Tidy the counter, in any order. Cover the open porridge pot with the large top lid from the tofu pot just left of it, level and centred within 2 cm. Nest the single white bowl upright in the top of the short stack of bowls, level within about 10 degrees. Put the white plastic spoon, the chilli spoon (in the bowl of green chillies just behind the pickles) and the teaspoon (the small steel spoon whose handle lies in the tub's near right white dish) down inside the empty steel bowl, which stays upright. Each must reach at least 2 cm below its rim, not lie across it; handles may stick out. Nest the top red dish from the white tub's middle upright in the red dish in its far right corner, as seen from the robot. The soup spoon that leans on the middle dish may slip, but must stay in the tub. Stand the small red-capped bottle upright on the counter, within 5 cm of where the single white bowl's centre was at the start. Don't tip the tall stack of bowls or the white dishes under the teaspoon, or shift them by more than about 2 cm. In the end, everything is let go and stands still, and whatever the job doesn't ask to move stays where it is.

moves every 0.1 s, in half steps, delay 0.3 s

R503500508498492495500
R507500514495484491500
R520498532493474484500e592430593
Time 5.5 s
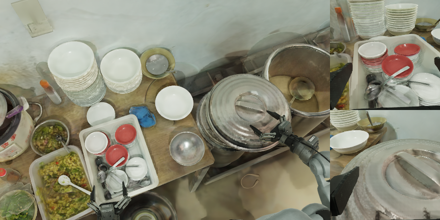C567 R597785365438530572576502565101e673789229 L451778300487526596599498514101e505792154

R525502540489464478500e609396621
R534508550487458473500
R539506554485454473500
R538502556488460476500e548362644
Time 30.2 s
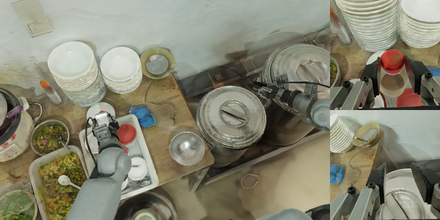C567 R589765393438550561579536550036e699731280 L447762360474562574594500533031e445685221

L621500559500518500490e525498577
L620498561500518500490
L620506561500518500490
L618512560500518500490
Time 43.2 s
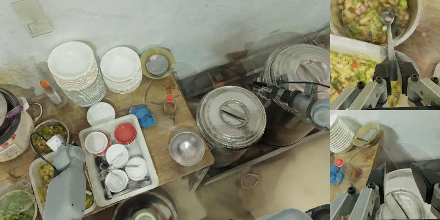C567 R589765393438550561579536550036e699731280 L401804337468588535574500568009e442694231

L497440503
L497450503e497500480
L497472501e493506484
L499486504
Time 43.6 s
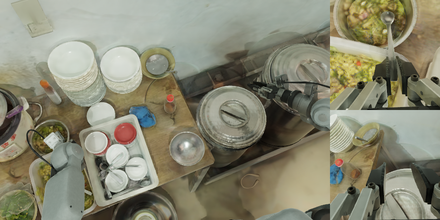C567 R589765393438550561579536550036e699731280 L402795336469589534574500568009e443691229

L497496501
L496496500
L497496501
hold
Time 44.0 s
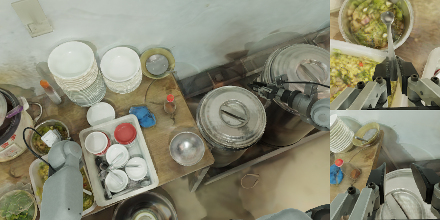C567 R589765393438550561579536550036e699731280 L402791336469589534574500568009e442691227

hold
hold
hold
L507480498498506499491
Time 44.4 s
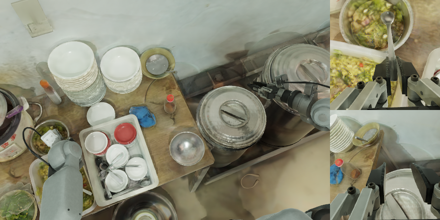C567 R589765393438550561579536550036e699731280 L401790337468588535574500568009e442691226

L516462498498512499491
L551444497500522500491
L585442491498532499491
L619464487499536497491
L633486486499536497491
L644502480496538499491e521462474
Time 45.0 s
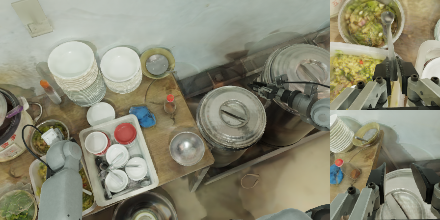C567 R589765393438550561579536550036e699731280 L408783335472589536581502559009e443688221

L643498481498538499491e530450484
L637498475496536500491
L635502474496536500491
L639502476496538499491
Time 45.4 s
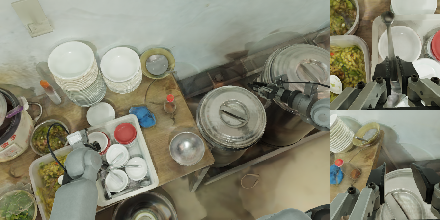C567 R589765393438550561579536550036e699731280 L434780332483590541593501536009e445684214

L643500477496538499491e538448508
L640498478496536499491e550434520
L633500475495536502491
L633504475496536500491
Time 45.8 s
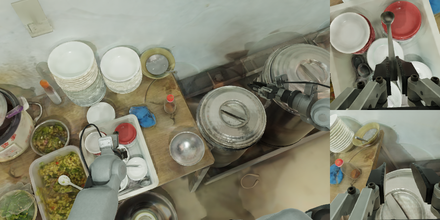C567 R589765393438550561579536550036e699731280 L461780328494591542599501511009e448679212

L638500477496538499491e546454529
L639502476496538499491e560444539
L631502474497536503491
L615538477497532501491
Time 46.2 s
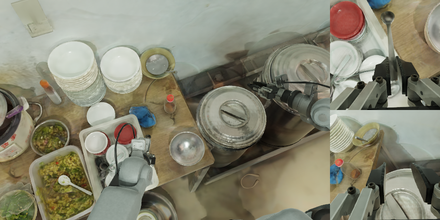C567 R589765393438550561579536550036e699731280 L488780324505592539599500486009e456669217

L602570482496528499491
L558596480494514500491e525502588
L522598489e517514582
L498578488
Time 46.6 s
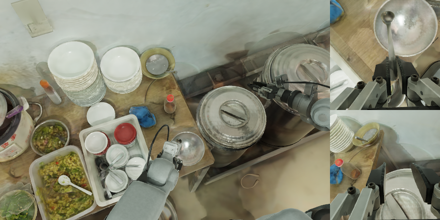C567 R589765393438550561579536550036e699731280 L513784321514592536593501463009e465663227

L498554488
L500524496
L500510496
hold
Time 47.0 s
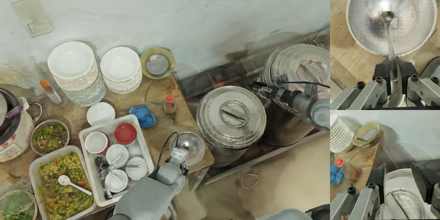C567 R589765393438550561579536550036e699731280 L518800319515593534591500459009e467665241

hold
L500500500500500500514
L500500500500500500514
L500500500500500500512
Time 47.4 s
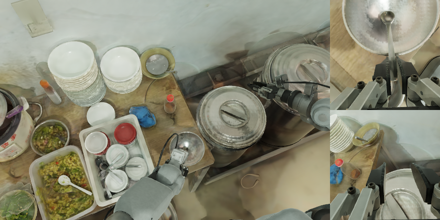C567 R589765393438550561579536550036e699731280 L517802319515593534591500459009e466666243

hold
L498480499
L498462499
L488428504500508500500
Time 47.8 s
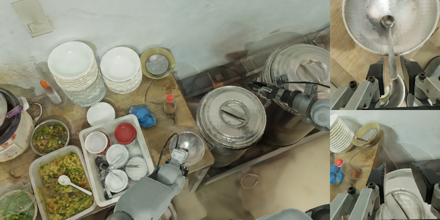C567 R589765393438550561579536550036e699731280 L518802319515593534591500459022e466666242

L477406504499514502500
L435422517499532508500
L403452515495550513500e498494467
L384482516490550513500e509492499
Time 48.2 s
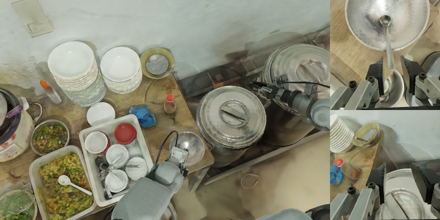C567 R589765393438550561579536550036e699731280 L516793317516594531589499455022e467663236

L378494514491550516500
L379504512490550513500
L382506511490552513500e501512541
L381512513490552515500e499516547
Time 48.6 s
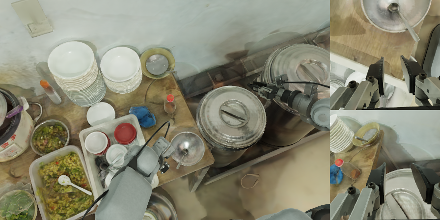C567 R589765393438550561579536550036e699731280 L499785318517597520566503425022e466662230

L382516511489554517500
L413544508493538512500
L443568508495522507500
L475566499495510502500
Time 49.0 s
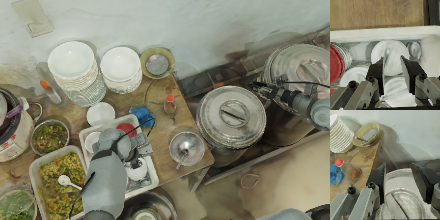C567 R589765393438550561579536550036e699731280 L476787319512599506530502405022e465665237

L491550501
L497524503e488516504
L497508501e490508498
hold
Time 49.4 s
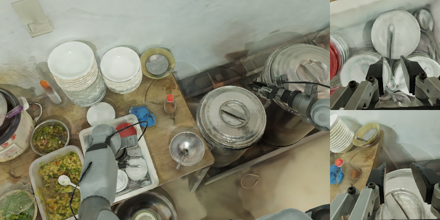C567 R589765393438550561579536550036e699731280 L466798320508600501515500401022e463671245

hold
hold
hold
hold
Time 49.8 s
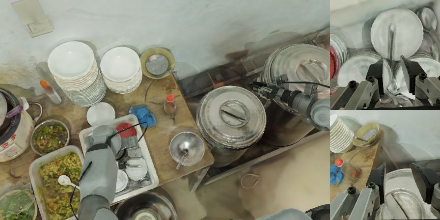C567 R589765393438550561579536550036e699731280 L466800321508600501515500401022e462673246

hold
L507512498500502500500
L512524498
L521546495500504500500
L526558495500506500500
L522556494
L510546496
L505534498
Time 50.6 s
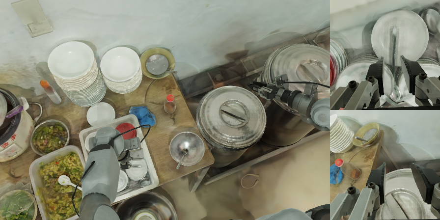C567 R589765393438550561579536550036e699731280 L468806321508600502514501401022e461675249

L503526499
L500512500e491512501
L500504500e493508497
hold
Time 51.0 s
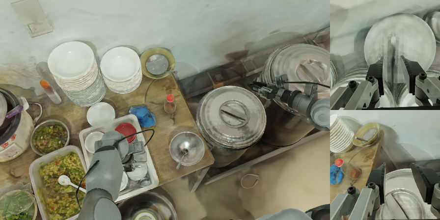C567 R589765393438550561579536550036e699731280 L470814320508600501513500401022e460678252

hold
hold
L500502500500502500478
L500502500500502500478
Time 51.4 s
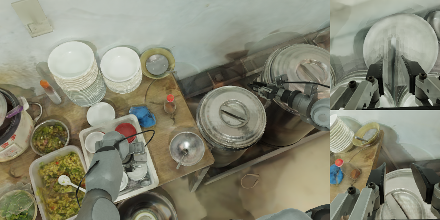C567 R589765393438550561579536550036e699731280 L470815321508600501512500401022e460679252

L500500500501500498486
L500500500500500500494
L502494494500500500494
L507486488500500500494
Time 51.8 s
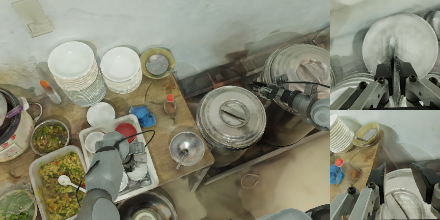C567 R589765393438550561579536550036e699731280 L470815320508600501512500401006e459679252

L507462488
L506442491
L504436500
L504442500
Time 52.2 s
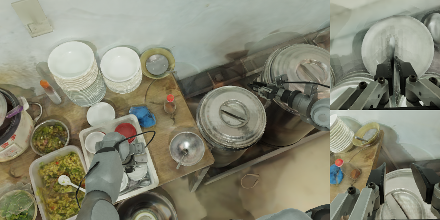C567 R589765393438550561579536550036e699731280 L471813319508600501512500401006e460678251

L503468499
L503488499
hold
hold
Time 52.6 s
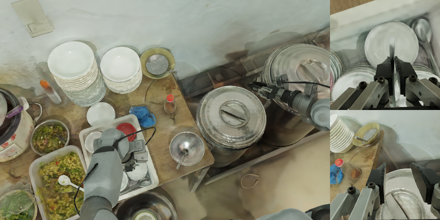C567 R589765393438550561579536550036e699731280 L471802319508600501512500401006e461673246

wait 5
L503482503501496496494
L509462506504492491494
L524434520511482483494
L539414531513474477494
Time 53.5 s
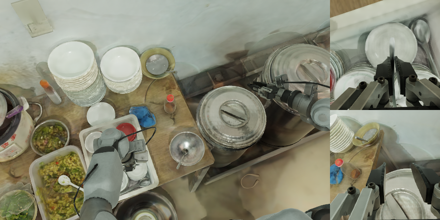C567 R589765393438550561579536550036e699731280 L472801318509600501512500401006e461672244

L571438548514474475494
L598472563517474474494
L615494563515474474494e473532509
L614502560511474472494e472540517
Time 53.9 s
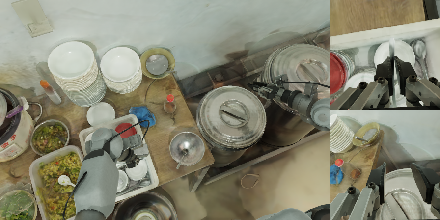C567 R589765393438550561579536550036e699731280 L479788323522597510527504404006e459671237

L619502562511476472494
L616502561512476475494
L616502559512476475494
L619504558513474473494e484548541
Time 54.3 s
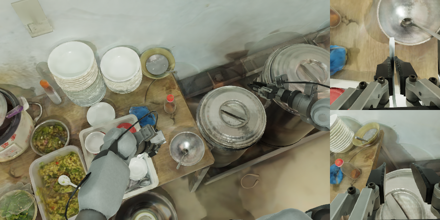C567 R589765393438550561579536550036e699731280 L501786337536589526548506413006e455676238

L615520557512476475494e486558552
L613536551510478474494
L571564528504488484494
L532586502500498494494
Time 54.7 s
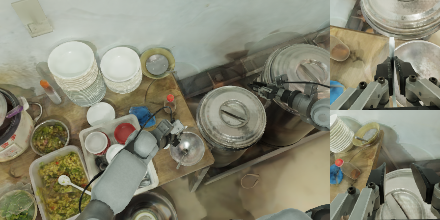C567 R589765393438550561579536550036e699731280 L523785351545578543566504425006e453684246

L504570500
L498550499
L498522506
L497510503
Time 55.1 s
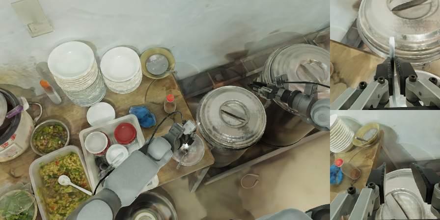C567 R589765393438550561579536550036e699731280 L535797356549572550571500430006e452694256

L497502503
L497502503
L497502503
L497500503
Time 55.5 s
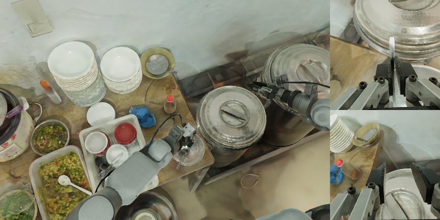C567 R589765393438550561579536550037e699731280 L535802356549572550572500430006e452696258

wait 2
L499500502500500500514
L500500500500500500514
L500500500500500500511
hold
L503480499
L503460499
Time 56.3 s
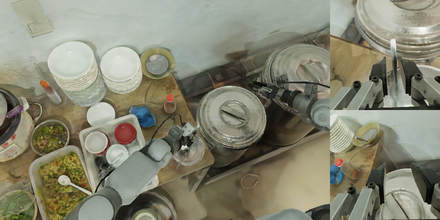C567 R589765393438550561579536550037e699731280 L535802356549572550572500430017e452696258

L490422494499504502500
L477400487500508506500
L435418474501518513500
L404452455498528521500
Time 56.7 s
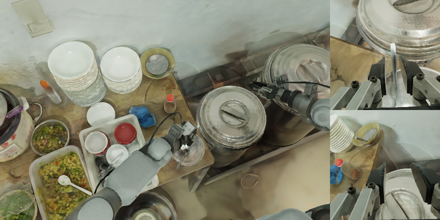C567 R589765393438550561579536550037e699731280 L534797355548573549571499430018e452694255

L374484450497528525500
L375492451499530525500e484490442
L374500450496528526500e485496451
L378498449497528525500
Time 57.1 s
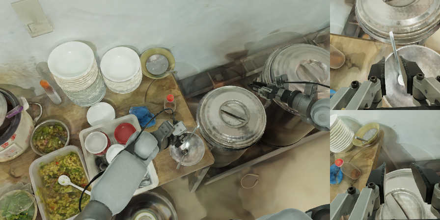C567 R589765393438550561579536550037e699731280 L521785347547579539558506419018e451685243

L378496449497530525505
L377498447497530525505
L376498449497528525500
L377498447497528525500
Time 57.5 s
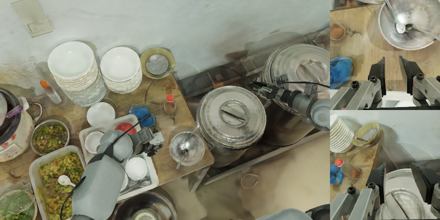C567 R589765393438550561579536550037e699731280 L496785335539588527535512407019e448683234

L377500447497530525500
L377500447497530525500e489508468
L378500445497530525500e487510467
L380498446497530525500
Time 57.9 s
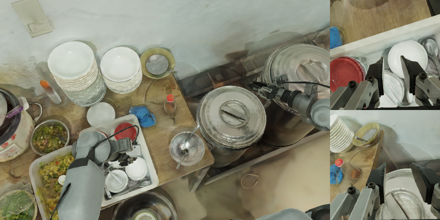C567 R589765393438550561579536550037e699731280 L472786324528595516509514401022e448682228

L380498444497530525500
L380498444497530525500
L382504445497530525505
L382508445497530525505
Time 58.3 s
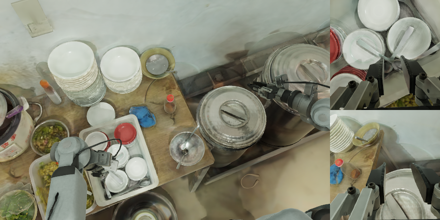C567 R589765393438550561579536550037e699731280 L447786312512599508483510402022e446683221

L412536456497522518500
L443560471497514512500
L479562483499506504500
L499552491
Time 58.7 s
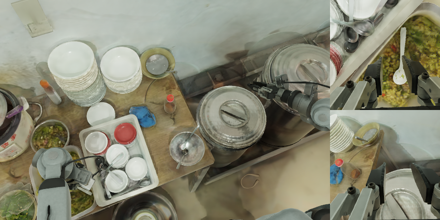C567 R589765393438550561579536550037e699731280 L422788301495600505460502408026e444686215

L503526499
L503510499
hold
hold
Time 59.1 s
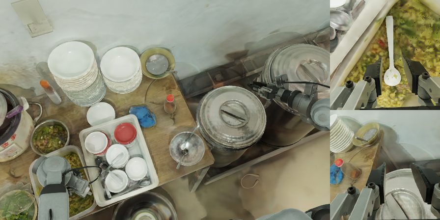C567 R589765393438550561579536550037e699731280 L417799298492600504456500410027e442690214

L502520501
L502542501
L502564494
L502574494
L504560495
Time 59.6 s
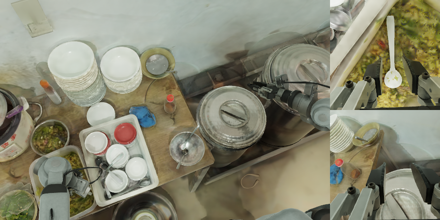C567 R589765393438550561579536550037e699731280 L417801298492600505456501410027e441691215

L503540497
L502516501
L500504500
hold
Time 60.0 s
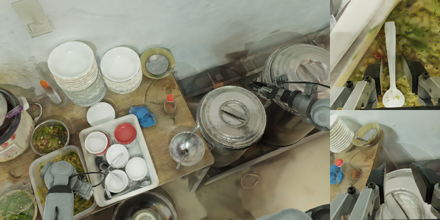C567 R589765393438550561579536550037e699731280 L417814297492600504456501410027e439695218

hold
hold
L499500502500498500473
L499500502500498500473
L500500500500500500483
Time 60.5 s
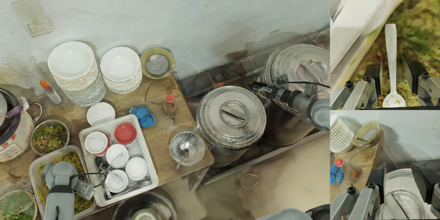C567 R589765393438550561579536550037e699731280 L417815297492600504456501410027e439696218

L498500499500500500491
L498488499500500500491
L496474500500500500491
L492452503
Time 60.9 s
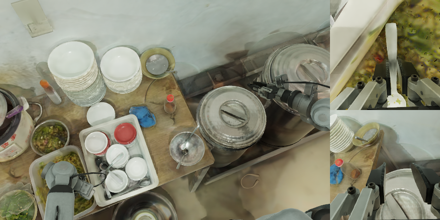C567 R589765393438550561579536550037e699731280 L417815298492600504457501410010e439695218

L490438504
L491444507
L491456507e500498489
L495476502e497506492
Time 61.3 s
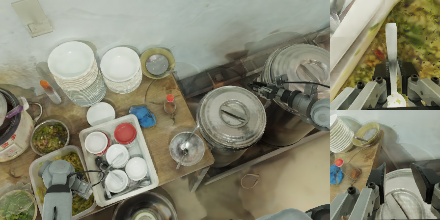C567 R589765393438550561579536550037e699731280 L417809297493600504456500410010e440694217

L499490504
hold
hold
hold
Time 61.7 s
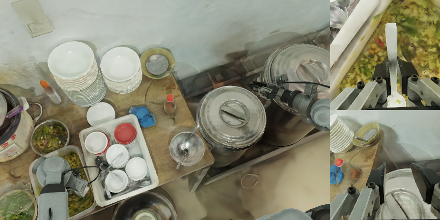C567 R589765393438550561579536550037e699731280 L415801298492600504457500410010e440693215

L506480502499496497491
L511460504499494497491
L526432515501488498491
L546416520501480496491
L581440534502480494491
L609474541500480494491
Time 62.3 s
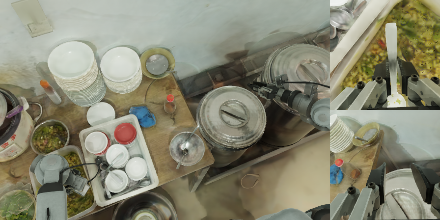C567 R589765393438550561579536550037e699731280 L418796298494600503460501408010e441691215

L626496539498482493491
L626500539498482493491
L626504539498482493491e531464551
L626504539498484493491e534466555
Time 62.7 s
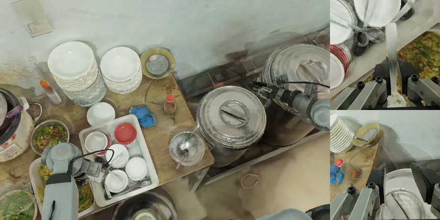C567 R589765393438550561579536550037e699731280 L435786306498600504476503403010e446684218

L623504538498484495491
L623504538500482494491
L626504539500482494491
L626502539498482493491
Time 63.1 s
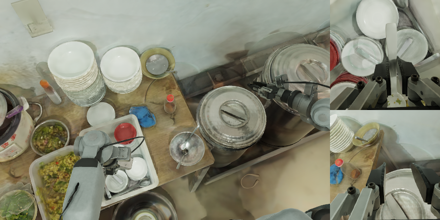C567 R589765393438550561579536550037e699731280 L461786314503600503491504400010e451677228

L626502539498482493491
L624502541500482494491
L626504541500482494491
L626504541498482493491
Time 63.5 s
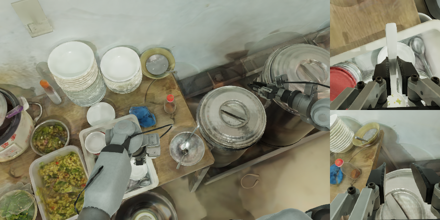C567 R589765393438550561579536550037e699731280 L483786321507600504505504400010e456674238

L626504541498482493491
L622502544500480494491
L625500543500480494491e568488561
L624500545500482494491e580484560
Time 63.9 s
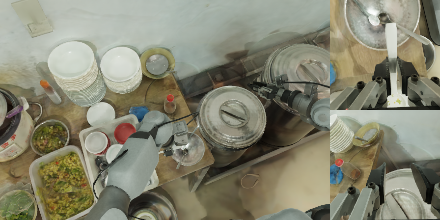C567 R589765393438550561579536550037e699731280 L511786331513599505522502403010e465674253

L613512545501482496491
L612522544502480494491
L576554526500488496491e559512551
L532576513e541518542
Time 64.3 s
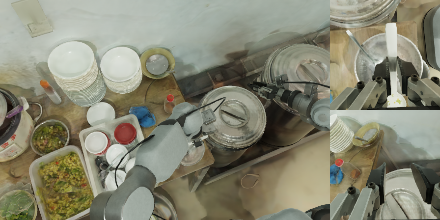C567 R589765393438550561579536550037e699731280 L537787339517598507537500407010e478673265

L495570502
L494550498
L498524499
L499512497e509498504
